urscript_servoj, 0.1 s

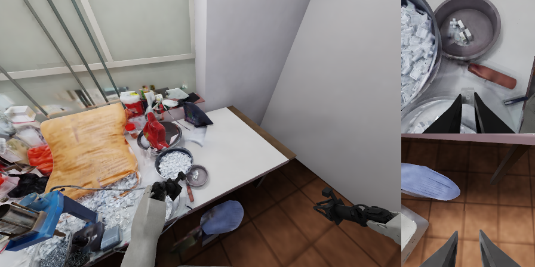R joints 13 -92 38 98 -67 -5 12, 400 -533 110, 47 27 -84, 50 -86 1, 29. L joints -10 7 2 -106 -44 38 62, 492 196 89, 45 -34 -82, -69 -71 -9, 17. Torso joints -304. Base. Camera 159 58 833, 74 2 -67, 2 -100 -1
servoj([0.2205, -1.6058, 0.6619, 1.7147, -1.1631, -0.0869, 0.2062]) # right
rq_move(171) # right
servoj([-0.1805, 0.1185, 0.0299, -1.8489, -0.7704, 0.6588, 1.0814]) # left
rq_move(208) # left
set_torso([-0.304])
set_base([0.000, 0.000, 0.0000])

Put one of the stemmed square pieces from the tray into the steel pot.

rq_move(170) # right
servoj([-0.1342, 0.0674, 0.0112, -1.8157, -0.8249, 0.6638, 1.0759]) # left
rq_move(255) # left
set_base([0.000, 0.000, -0.0003])
